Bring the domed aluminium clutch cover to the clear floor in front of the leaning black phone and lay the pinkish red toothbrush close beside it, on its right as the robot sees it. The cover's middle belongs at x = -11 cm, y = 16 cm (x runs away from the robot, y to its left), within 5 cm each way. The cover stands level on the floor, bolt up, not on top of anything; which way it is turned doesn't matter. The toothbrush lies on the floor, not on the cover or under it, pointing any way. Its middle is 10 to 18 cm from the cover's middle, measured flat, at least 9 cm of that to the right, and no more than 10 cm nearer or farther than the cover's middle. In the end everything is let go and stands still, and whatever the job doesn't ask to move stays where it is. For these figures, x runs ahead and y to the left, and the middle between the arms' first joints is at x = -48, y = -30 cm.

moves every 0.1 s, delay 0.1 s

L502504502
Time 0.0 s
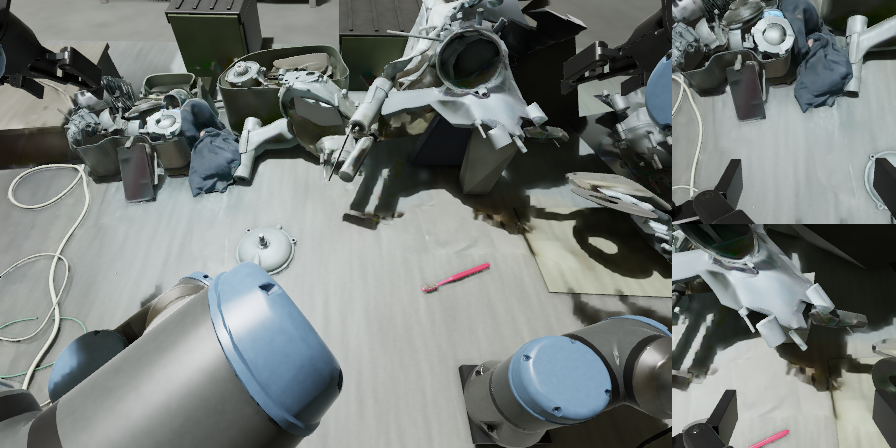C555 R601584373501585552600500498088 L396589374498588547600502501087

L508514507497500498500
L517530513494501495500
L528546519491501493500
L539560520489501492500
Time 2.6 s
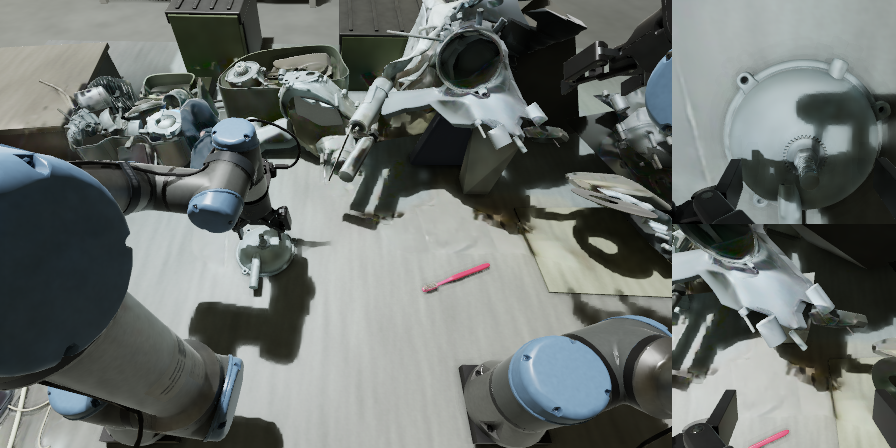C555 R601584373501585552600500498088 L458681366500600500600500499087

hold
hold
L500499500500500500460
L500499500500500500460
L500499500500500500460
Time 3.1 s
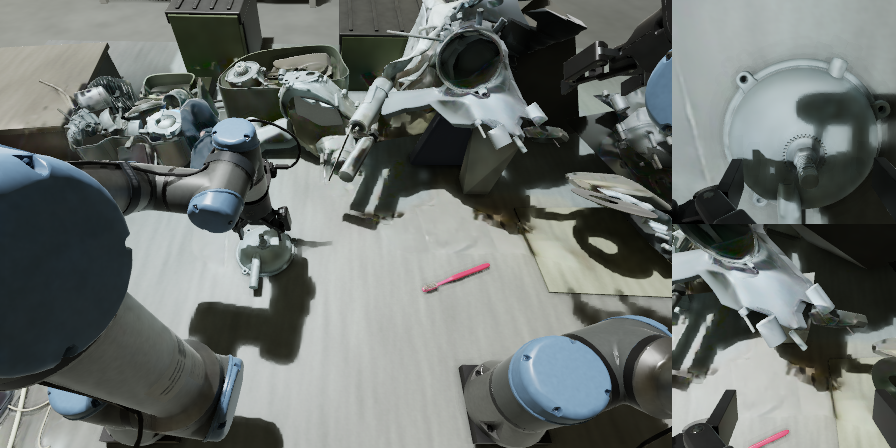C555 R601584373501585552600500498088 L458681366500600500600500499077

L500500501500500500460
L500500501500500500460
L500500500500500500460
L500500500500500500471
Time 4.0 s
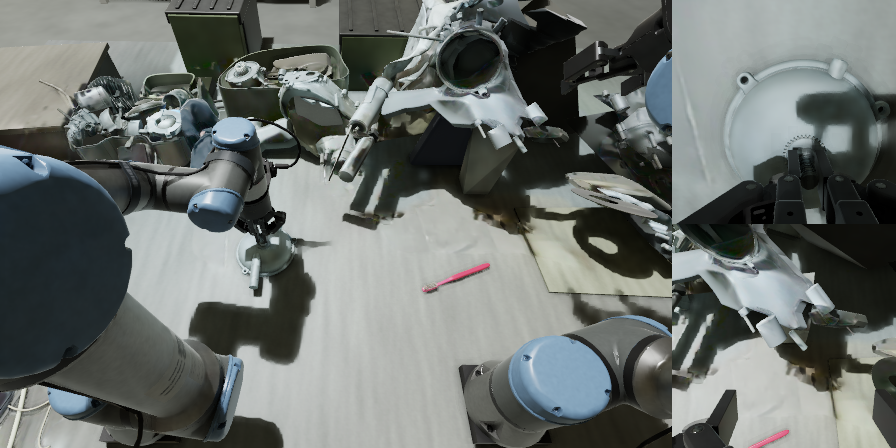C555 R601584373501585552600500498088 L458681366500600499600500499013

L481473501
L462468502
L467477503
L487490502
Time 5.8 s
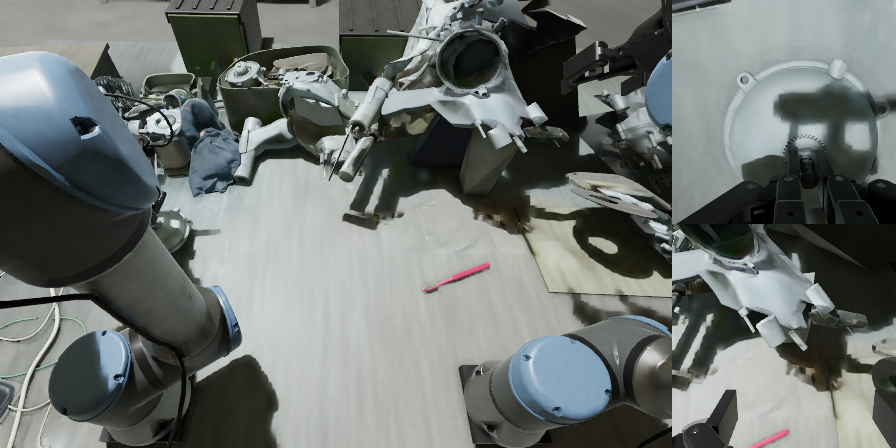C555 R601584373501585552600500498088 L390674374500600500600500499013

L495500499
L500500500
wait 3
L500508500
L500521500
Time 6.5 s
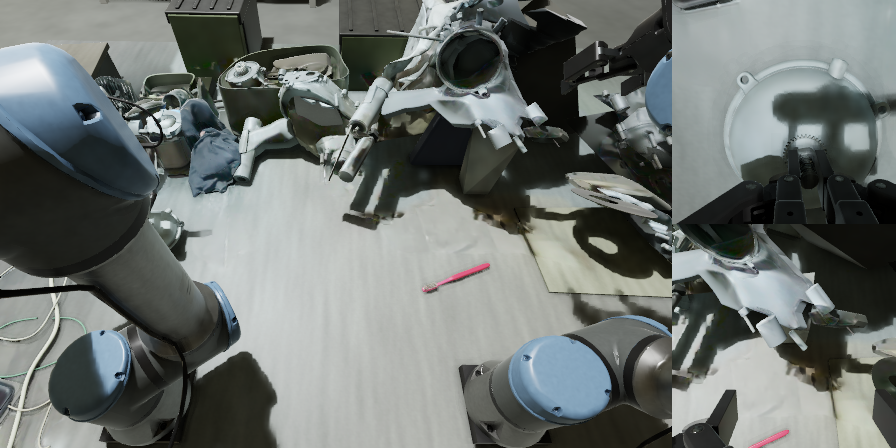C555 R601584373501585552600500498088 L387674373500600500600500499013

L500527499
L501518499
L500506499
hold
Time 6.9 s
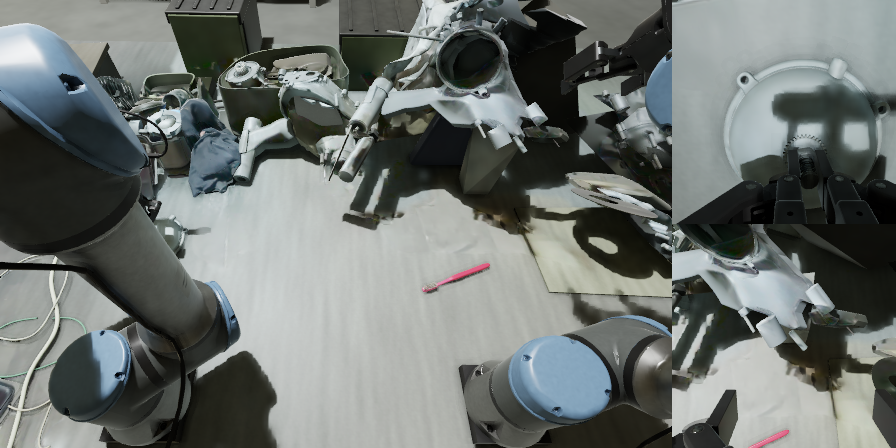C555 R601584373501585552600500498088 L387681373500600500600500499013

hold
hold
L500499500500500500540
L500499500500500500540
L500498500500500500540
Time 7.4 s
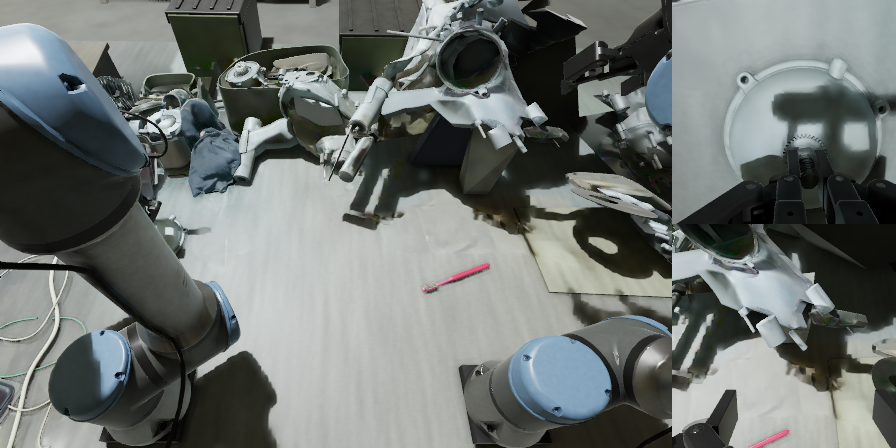C555 R601584373501585552600500498088 L387681373500600500600500499019

L500496500500500500535
L500483500500500500522
L500471500500500500509
L518461499
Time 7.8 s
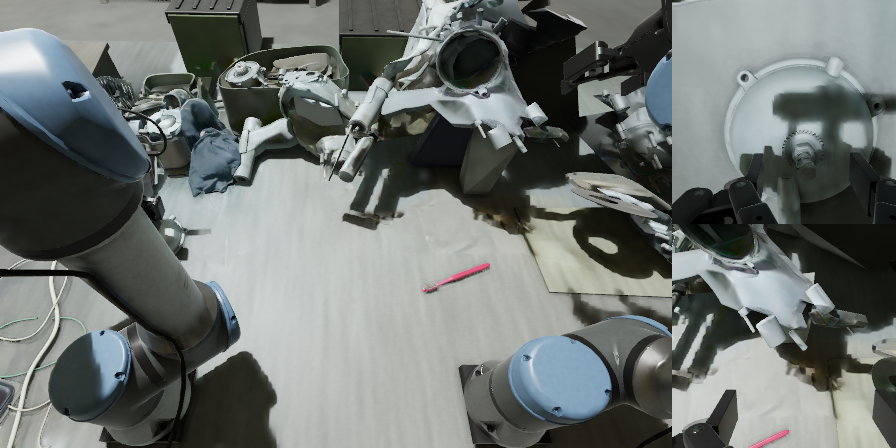C555 R601584373501585552600500498088 L387677373500600499600500499060

L536460496
L531473497
L512488499
hold
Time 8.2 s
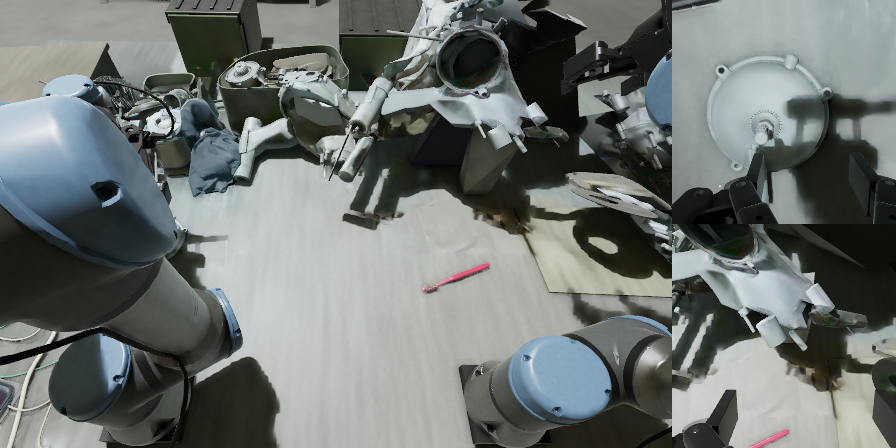C555 R601584373501585552600500498088 L396666372500600500600500499059

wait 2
L503500502
L512500506500502500500
L526500512500506500500
L541501518500509500500
L556501520500512500500
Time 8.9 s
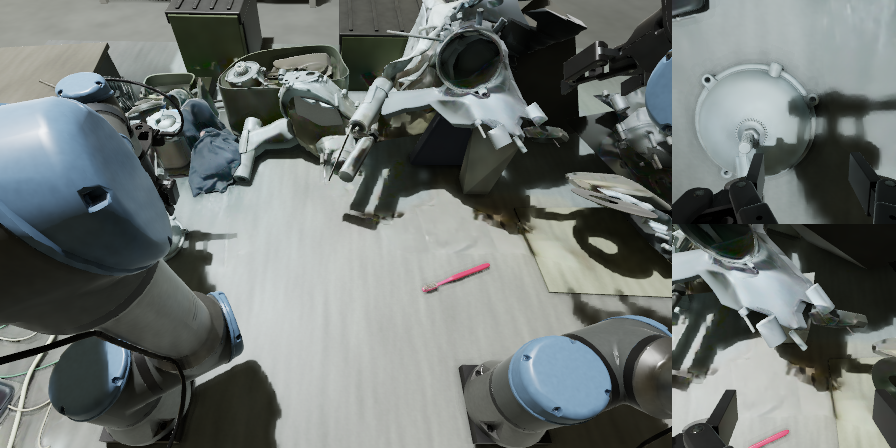C555 R601584373501585552600500498088 L402666374500600500600500495059

L569502520500514500500
L581502517500516500500
L592503512500517500500
L600504504500518500500
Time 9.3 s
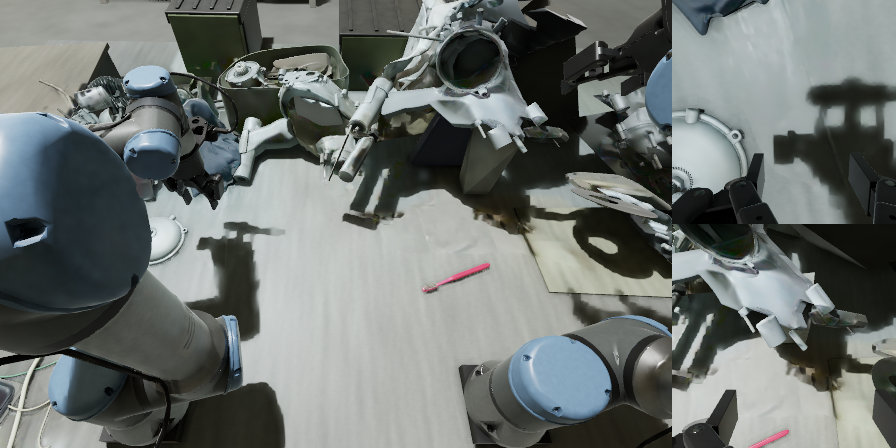C555 R601584373501585552600500498088 L428666380500600499597500477059

L605505495500518500500
L607505485500519500500
L607506475500519500500
L603506465500518500500
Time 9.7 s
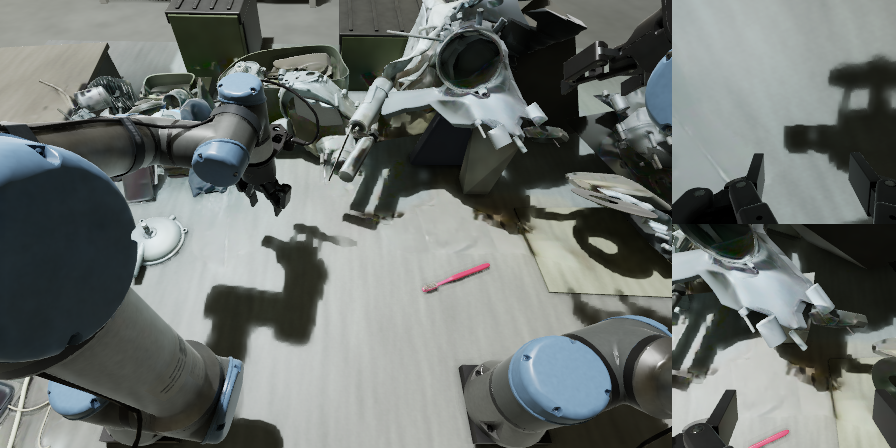C555 R601584373501585552600500498088 L466668377500600499589500454059

L595507458500516500500
L584506455500515499500
L572506455500514499500
L557505459500511500500
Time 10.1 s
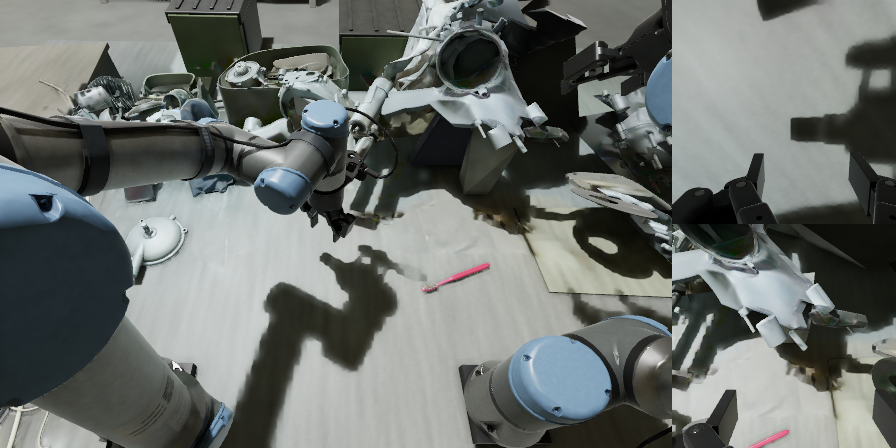C555 R601584373501585552600500498088 L500670361500600500577500437059

L542504467500508500500
L525503479500505500500
L511501491
L503501498
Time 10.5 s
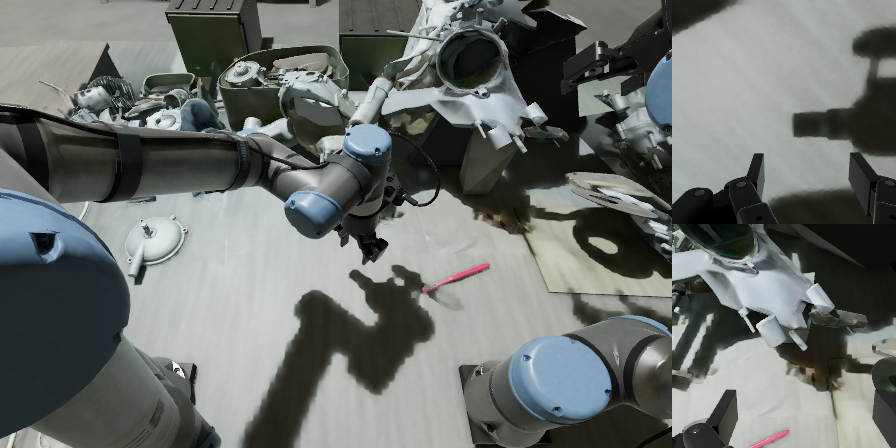C555 R601584373501585552600500498088 L513672350500600499571500429059

hold
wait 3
L507499502500501500500
L525497507500505500500
L551495513500510500500
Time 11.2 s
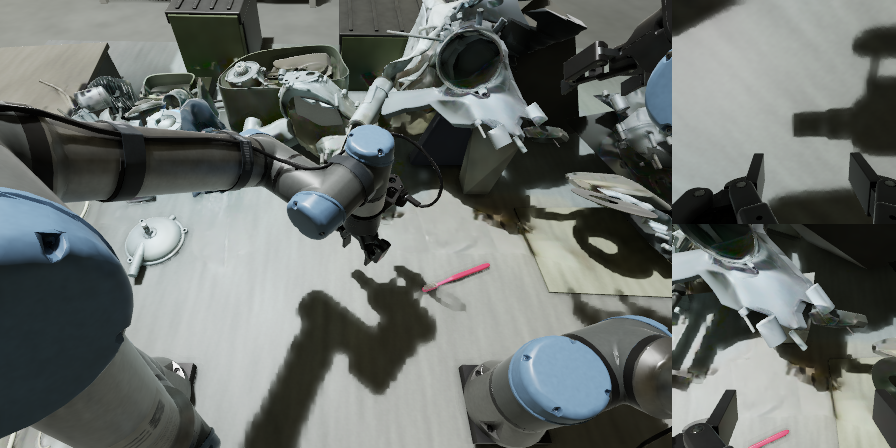C555 R601584373501585552600500498088 L516672351500600500570500429059

L576496515500515500500
L593500511500518500500
L601505503500519500500
L600509495500519501500
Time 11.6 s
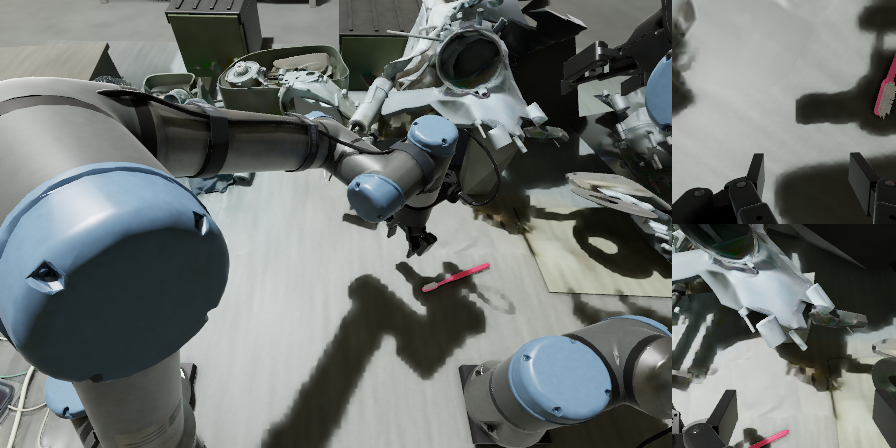C555 R601584373501585552600500498088 L544671355500600500555500417059

L590512488500517501500
L572512485500514501500
L546509488500509500500
L520505493500504500500
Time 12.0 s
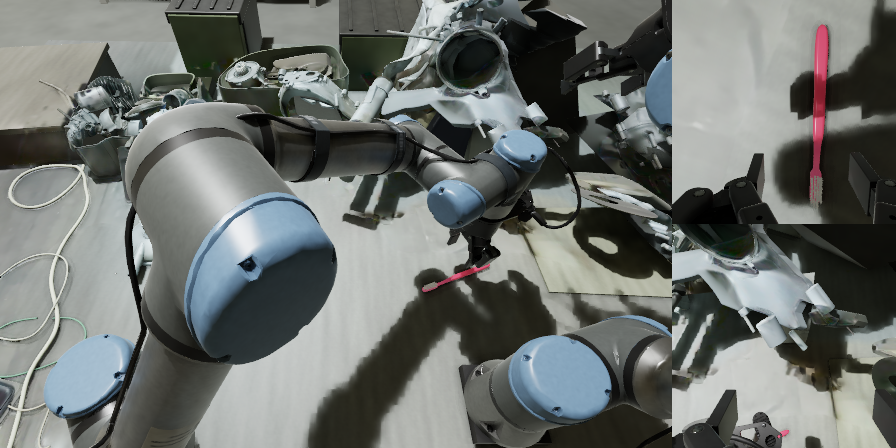C555 R601584373501585552600500498088 L574674350500600500538500407059

L504502498
hold
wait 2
L504519499
L509554499500499500500
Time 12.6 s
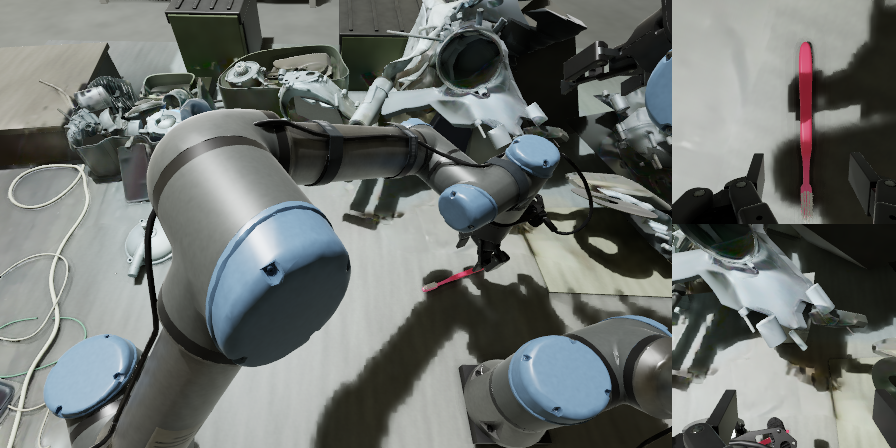C555 R601584373501585552600500498088 L578675350500600500536500407059

L510568498
L505544498
L501513498
hold
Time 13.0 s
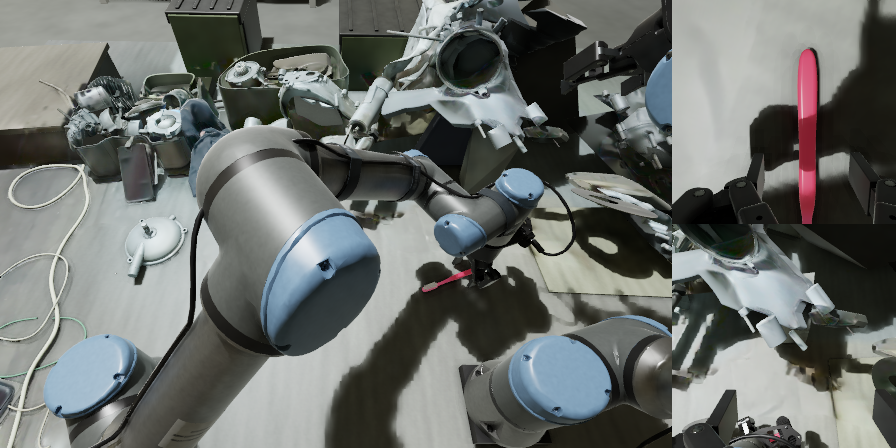C555 R601584373501585552600500498088 L580693349500600500536500407059

hold
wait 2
L501499500500499500460
L501499500500499500460
L501499500500499500460
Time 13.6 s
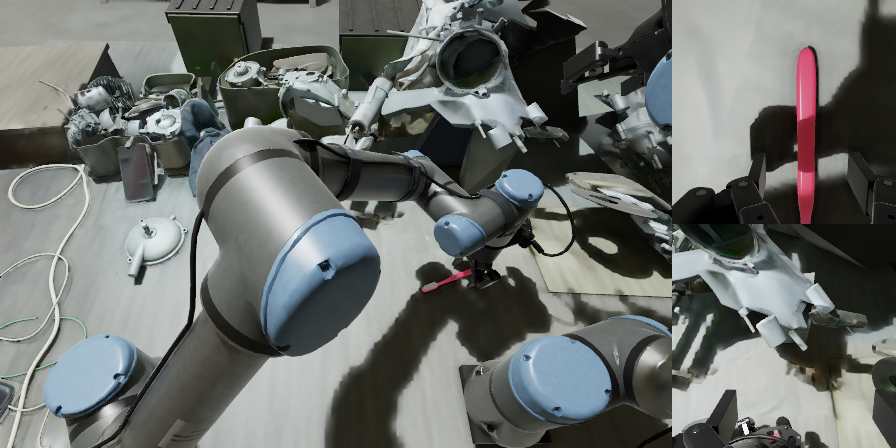C555 R601584373501585552600500498088 L580693349500600500537500407049

L500500500500500500460
L500500500500500500474
L500500500500500500483
L500500500500500500490
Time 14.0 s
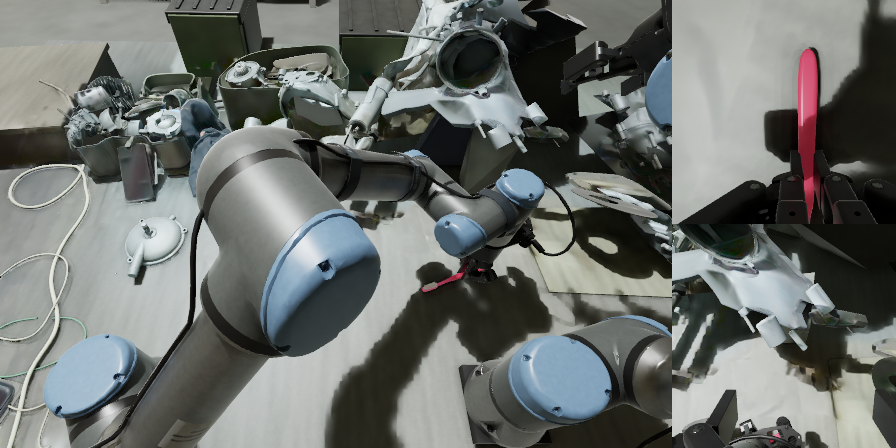C555 R601584373501585552600500498088 L580693349500600500537500407010

L500500500500500500490
L500492500500500500490
L500484500
L481472503
L463467505
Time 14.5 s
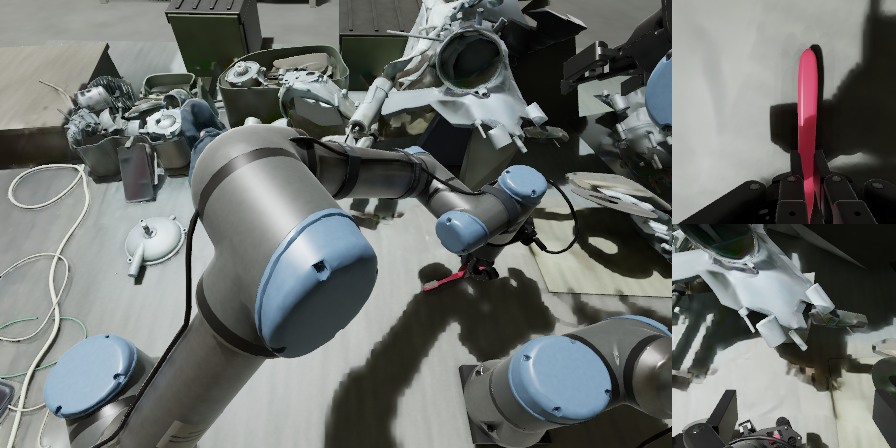C555 R601584373501585552600500498088 L580690349500600500537500407010

L467476505
L487490502
hold
hold
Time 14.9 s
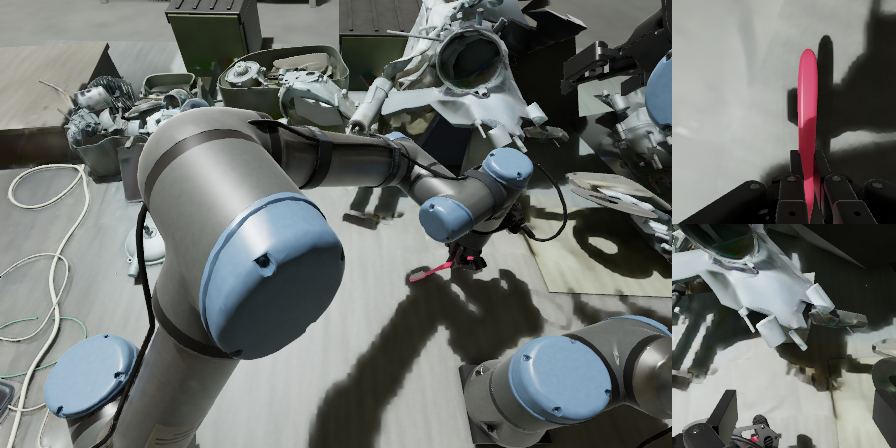C555 R601584373501585552600500498088 L571682350500600500537500407010

hold
L494500502500499500490
L477498507500496500490
L452495514500492500490
L429493517500488500490
L411494515500485500490
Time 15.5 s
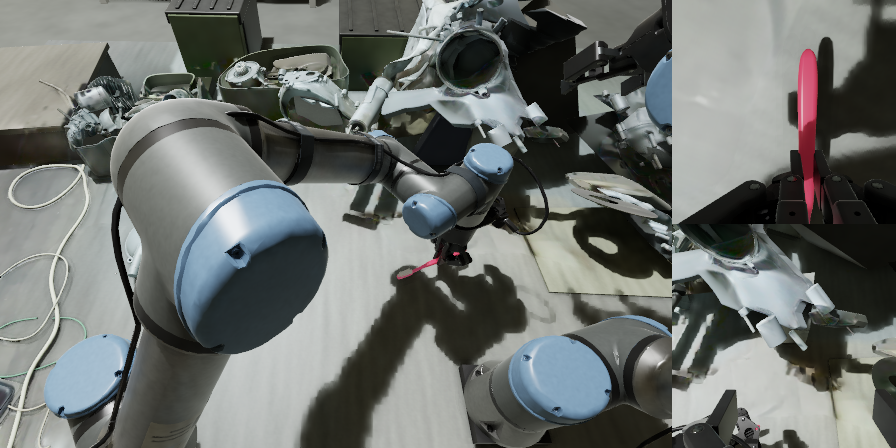C555 R601584373501585552600500498088 L560682353499600500543500410010

L401496508500483500490
L397499499500482499490
L400502489500483499490
L408505481501484500490
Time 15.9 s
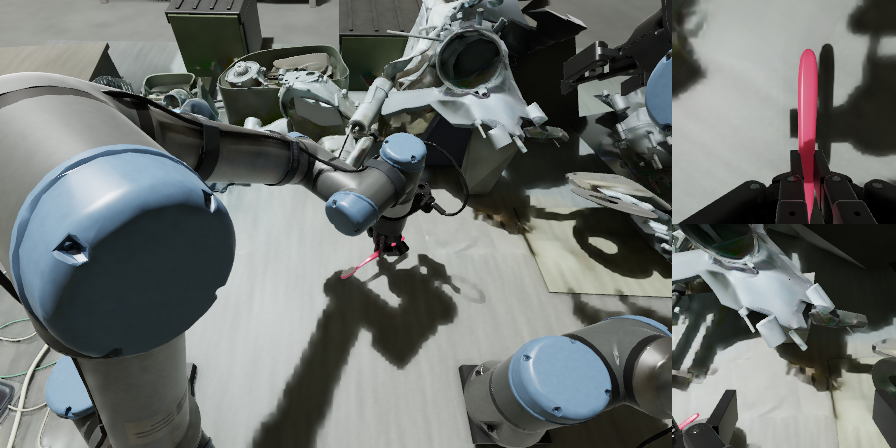C555 R601584373501585552600500498088 L524681356500600499561500421010

L423507478501486500490
L441507479501488500490
L464505486500493500490
L485502493500497500490
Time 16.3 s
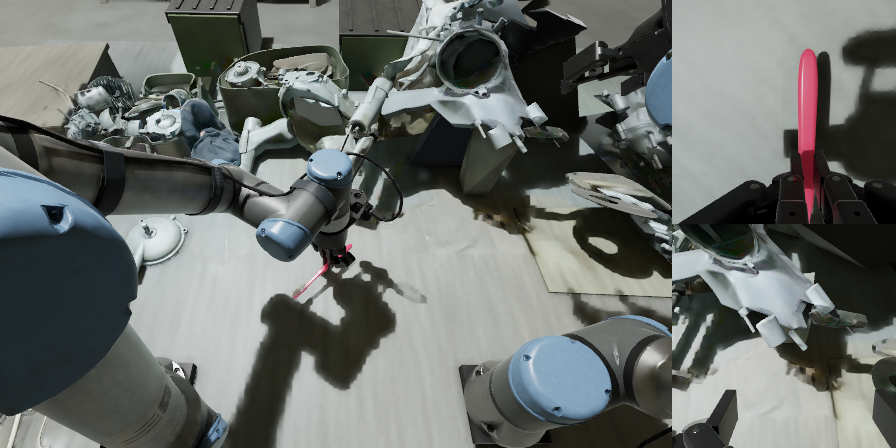C555 R601584373501585552600500498088 L497684349500600500574500432010

L496501499
hold
hold
hold
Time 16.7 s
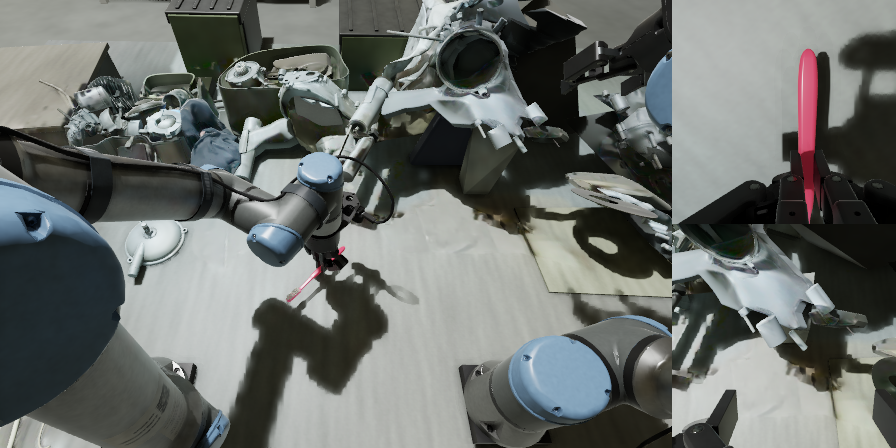C555 R601584373501585552600500498088 L495684348500600500575500433010

hold
L496499504500499500490
L483500514500496500490
L465500527500493500490
L445501538500490500490
L429501543500487500490
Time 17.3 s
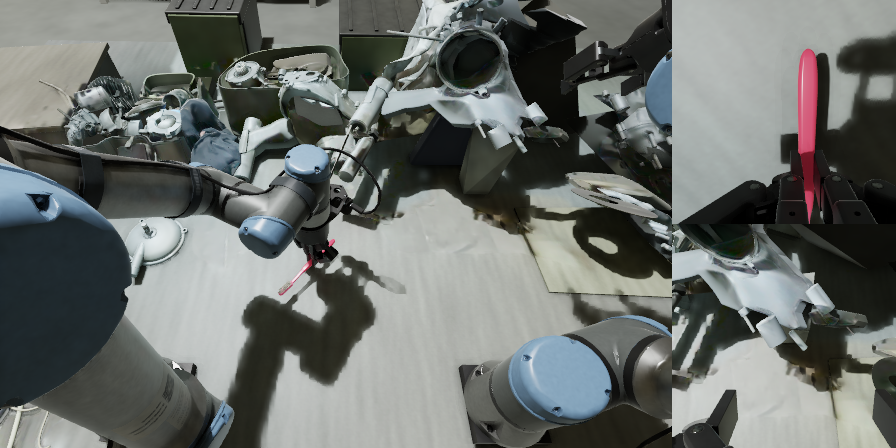C555 R601584373501585552600500498088 L487684355500600500578500438010

L416502543500485500490
L408502538500484500490
L405502529500484500490
L407502520500484500490
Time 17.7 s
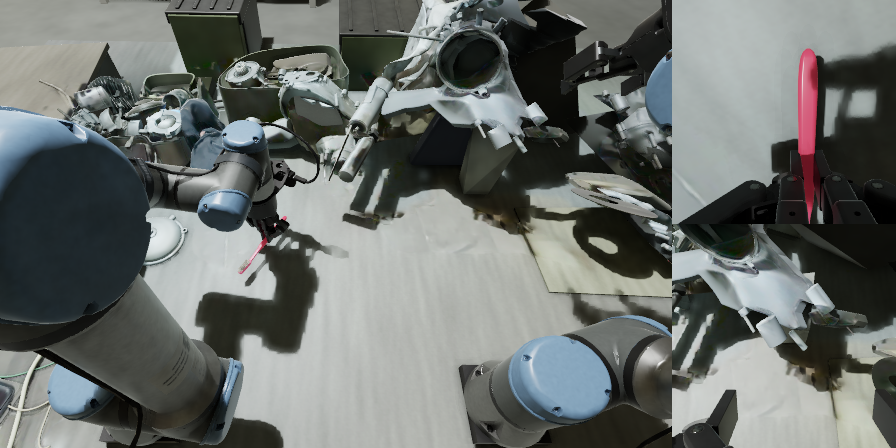C555 R601584373501585552600500498088 L456685370500600500589500454010

L414502511500486500490
L426502504500488500490
L443501499500491500490
L465501498500494500490
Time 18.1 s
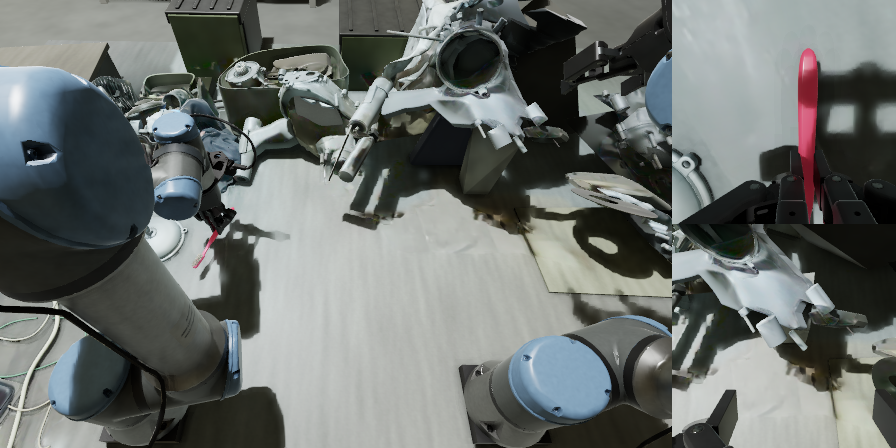C555 R601584373501585552600500498088 L426686375500600500595500470010

L485500499
L497500500
hold
hold
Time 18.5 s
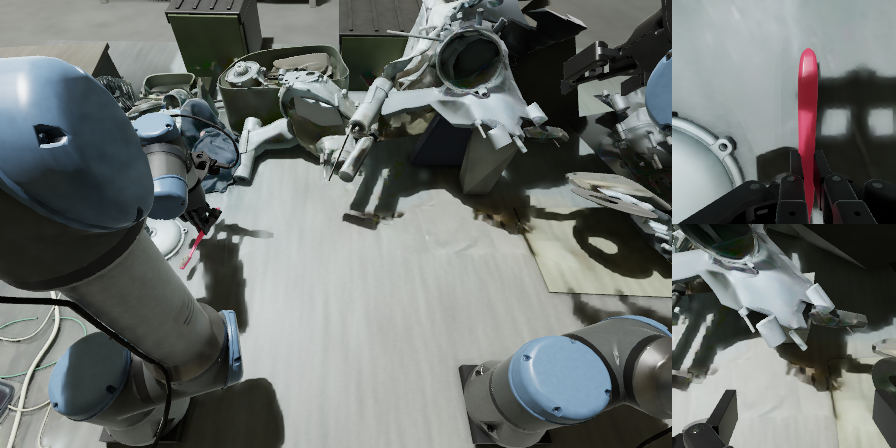C555 R601584373501585552600500498088 L420686375500600500596500473010

hold
L500507500
L500521500
L500527499
L500518499
L500505500
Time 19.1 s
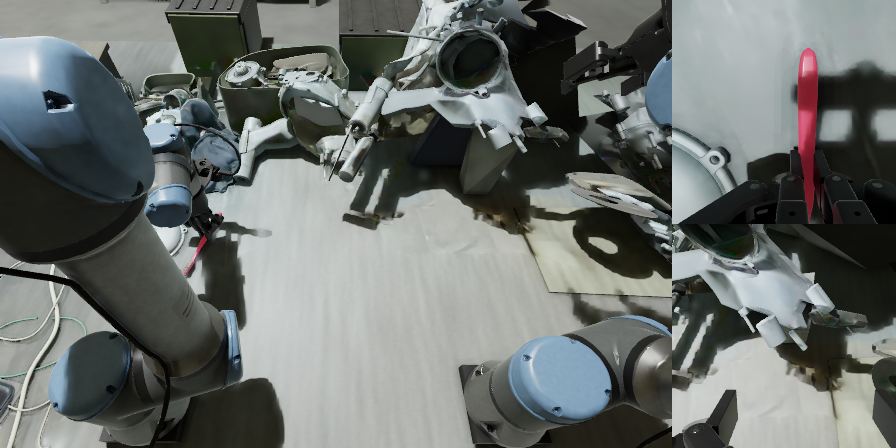C555 R601584373501585552600500498088 L420692375500600500596500473010

hold
hold
hold
L500500500500500500540
L500499500500500500540
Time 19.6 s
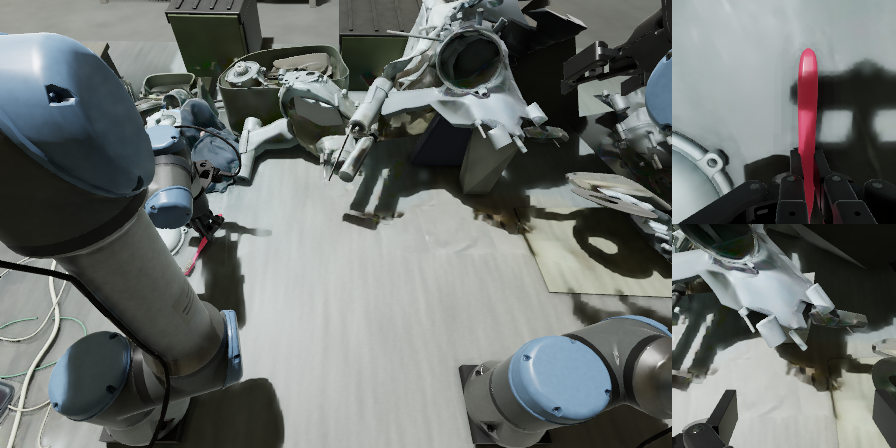C555 R601584373501585552600500498088 L420692375500600500596500473010

L500498500500500500540
L500496500500500500540
L500483500500500500540
L500470500500500500540
